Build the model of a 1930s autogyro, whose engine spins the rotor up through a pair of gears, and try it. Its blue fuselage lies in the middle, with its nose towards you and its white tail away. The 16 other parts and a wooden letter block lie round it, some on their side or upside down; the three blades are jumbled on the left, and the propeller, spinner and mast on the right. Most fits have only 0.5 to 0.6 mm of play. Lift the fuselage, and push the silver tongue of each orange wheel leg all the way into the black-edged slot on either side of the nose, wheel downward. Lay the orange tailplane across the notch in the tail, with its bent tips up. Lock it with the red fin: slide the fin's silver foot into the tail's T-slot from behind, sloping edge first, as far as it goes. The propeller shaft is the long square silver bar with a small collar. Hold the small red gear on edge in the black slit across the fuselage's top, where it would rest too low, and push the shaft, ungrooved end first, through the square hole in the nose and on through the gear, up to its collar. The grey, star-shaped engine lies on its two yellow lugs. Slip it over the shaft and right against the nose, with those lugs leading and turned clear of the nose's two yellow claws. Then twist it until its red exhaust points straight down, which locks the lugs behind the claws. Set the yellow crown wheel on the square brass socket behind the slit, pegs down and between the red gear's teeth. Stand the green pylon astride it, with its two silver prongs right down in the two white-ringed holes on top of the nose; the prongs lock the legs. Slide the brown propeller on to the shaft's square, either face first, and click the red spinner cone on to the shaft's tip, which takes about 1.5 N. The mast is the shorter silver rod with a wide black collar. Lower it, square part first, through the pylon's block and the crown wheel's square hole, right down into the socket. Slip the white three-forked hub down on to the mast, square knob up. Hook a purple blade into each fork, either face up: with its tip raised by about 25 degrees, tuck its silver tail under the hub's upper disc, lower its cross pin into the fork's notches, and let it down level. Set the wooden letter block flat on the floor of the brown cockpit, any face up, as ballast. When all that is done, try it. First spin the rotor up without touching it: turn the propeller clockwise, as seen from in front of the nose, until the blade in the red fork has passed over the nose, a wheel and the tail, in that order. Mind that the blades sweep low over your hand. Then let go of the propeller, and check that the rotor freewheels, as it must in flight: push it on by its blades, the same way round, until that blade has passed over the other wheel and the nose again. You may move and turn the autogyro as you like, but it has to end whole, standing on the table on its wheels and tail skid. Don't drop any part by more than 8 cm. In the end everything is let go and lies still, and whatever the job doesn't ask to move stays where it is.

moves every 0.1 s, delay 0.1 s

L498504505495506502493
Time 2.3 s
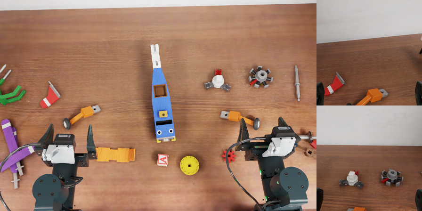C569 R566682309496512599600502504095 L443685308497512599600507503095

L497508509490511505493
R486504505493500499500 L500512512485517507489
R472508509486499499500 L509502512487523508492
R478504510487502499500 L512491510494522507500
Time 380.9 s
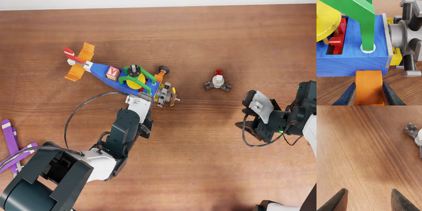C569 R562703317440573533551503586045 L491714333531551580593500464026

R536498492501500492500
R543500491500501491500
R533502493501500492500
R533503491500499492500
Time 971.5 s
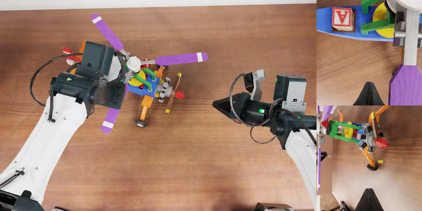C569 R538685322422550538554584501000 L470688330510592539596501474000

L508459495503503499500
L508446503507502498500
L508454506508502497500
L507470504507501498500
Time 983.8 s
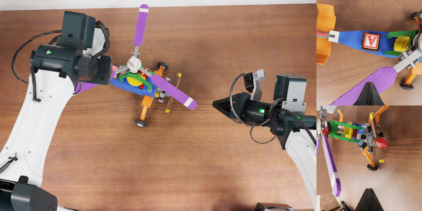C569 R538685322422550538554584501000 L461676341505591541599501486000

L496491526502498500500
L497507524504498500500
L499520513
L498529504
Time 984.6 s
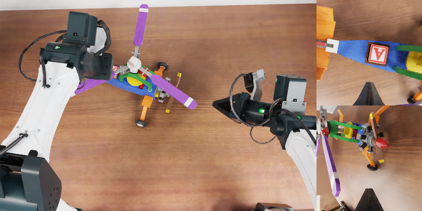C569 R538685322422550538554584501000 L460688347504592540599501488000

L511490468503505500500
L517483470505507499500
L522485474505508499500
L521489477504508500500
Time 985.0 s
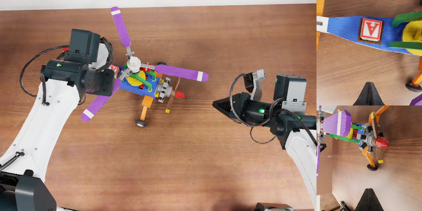C569 R538685322422550538554584501000 L463688336506592540599501483000

L519491482503507500500
L518491486503507500500
L517491488503506500500
L516490488503506500500
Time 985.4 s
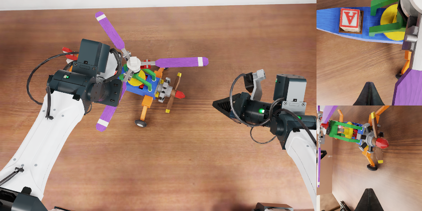C569 R538685322422550538554584501000 L468688332509592539597501477000

L513480490503505500500
L510471492503504500500
L507459496504503499500
L507447504507502498500
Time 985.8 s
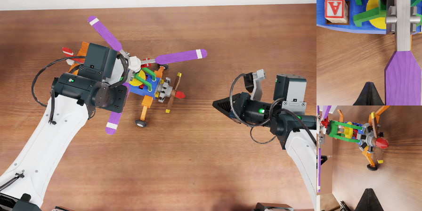C569 R538685322422550538554584501000 L471686327509593535596501473000

L506455505507502498500
L506469504507502498500
L505481501505502499500
L505483500504502499500
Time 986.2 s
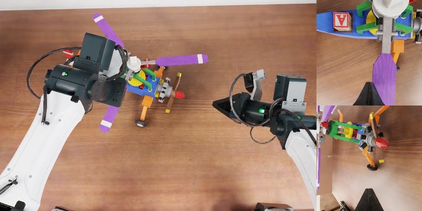C569 R538685322422550538554584501000 L471679329510592538596501473000

L505483500504502499500
L505483500504502499500
L504485501504501499500
L502489501503501500500
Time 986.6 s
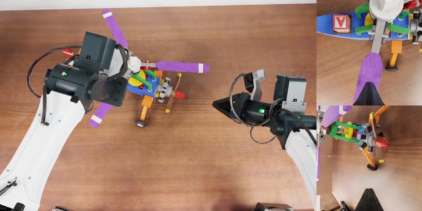C569 R538685322422550538554584501000 L472676329511591539596501472000

L501494500
L500498500
hold
hold
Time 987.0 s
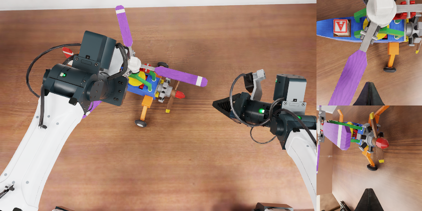C569 R538685322422550538554584501000 L472674329512591541596501471000

hold
hold
hold
hold
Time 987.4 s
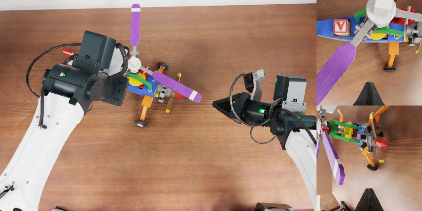C569 R538685322422550538554584501000 L472674329512591541596501471000

hold
hold
hold
hold
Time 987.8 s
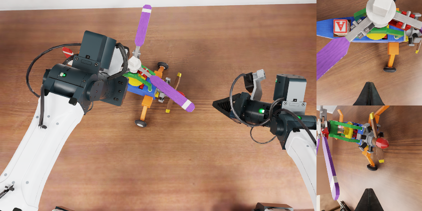C569 R538685322422550538554584501000 L473674329512591541596501471000

hold
hold
L492490509500497500500
L484479517500494500500
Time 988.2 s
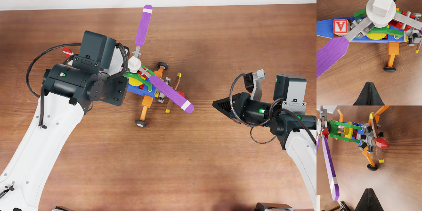C569 R538685322422550538554584501000 L472674329512591541596501471000

L480487525501492500500
L479505526499492500500
L481518521496493501500
L485516519497494500500
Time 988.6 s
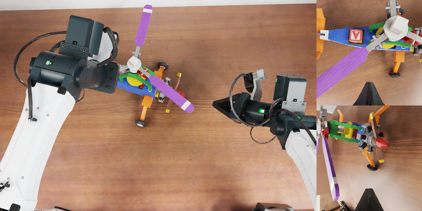C569 R538685322422550538554584501000 L467668335509590543598501479000

L489514516499495500500
L491514514499496500500
L492516511498497500500
L491519510497497500500
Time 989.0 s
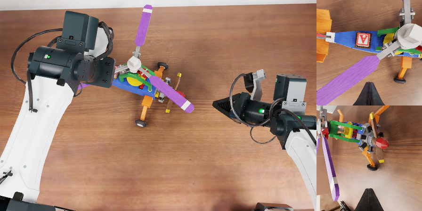C569 R538685322422550538554584501000 L464669338507589544598501482000

L492520509497497500500
L492521507497497500500
L493523505496497500500
L493524503495498500500
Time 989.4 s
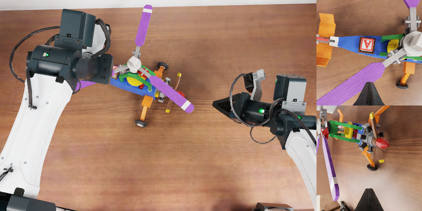C569 R538685322422550538554584501000 L463669341507588547599501483000

L494524501494498500500
L495523500494498500500
L496523500494498500500
L496522500494499500500
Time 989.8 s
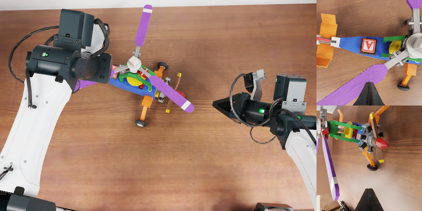C569 R538685322422550538554584501000 L463670341507588547599501484000

L496522500494499500500
L497518500495499500500
L499510500
L500503500
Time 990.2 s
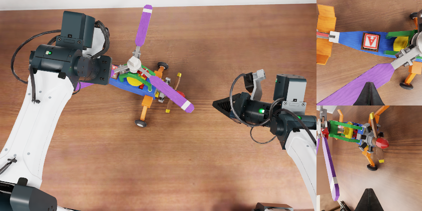C569 R538685322422550538554584501000 L461675341506590542599501485000

hold
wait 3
L499489512500499500500
L496478523500498500500
L496490529502497500500
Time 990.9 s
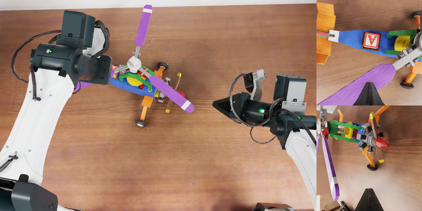C569 R538685322422550538554584501000 L461675342505591540599501485000

L497508526504497499500
L499521515
L498530504
L499530495
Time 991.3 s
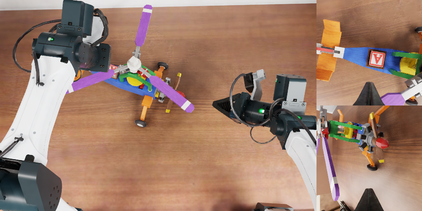C569 R538685322422550538554584501000 L460679350505590544599501488000

L500526490498500500500
L503514480499501500500
L505500472500502500500
L511489467503504500500
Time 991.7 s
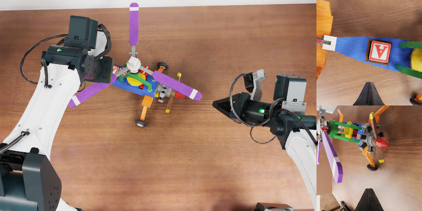C569 R538685322422550538554584501000 L459689346504592539599501488000

L517483468505506499500
L521486471504507499500
L521489476503507499500
L519492481502507500500
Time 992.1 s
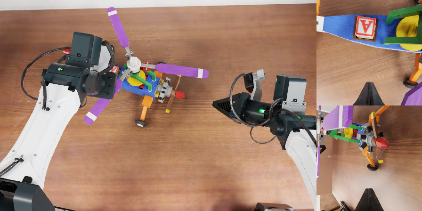C569 R538685322422550538554584501000 L463688336507591540598501482000

L518492484502506500500
L517491486503506499500
L516491487503506499500
L514481489503505499500
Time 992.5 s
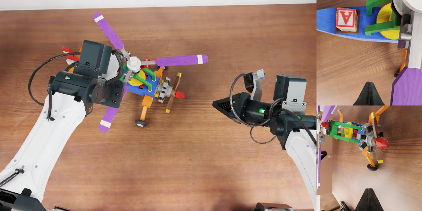C569 R538685322422550538554584501000 L469688331509591539597501475000

L513471492503504499500
L509460495503503499500
L508447502506502498500
L506455505507501498500
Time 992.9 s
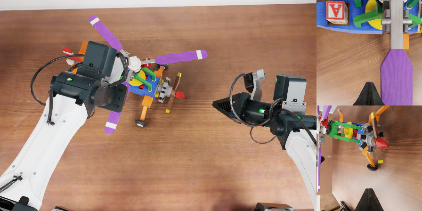C569 R538685322422550538554584501000 L471682328510593537596501472000

L506470504506501498500
L505482501504501499500
L505484500503501499500
L505484500504501499500
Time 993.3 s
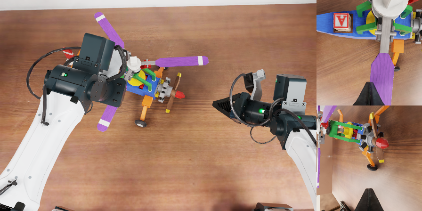C569 R538685322422550538554584501000 L471678329510592538596501472000

L505483501504501499500
L504486501504501499500
L501489500
L500494499
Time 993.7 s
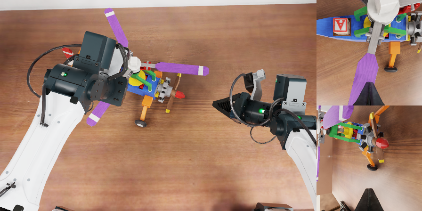C569 R538685322422550538554584501000 L472675329512591541596501471000

L500497500
hold
hold
hold
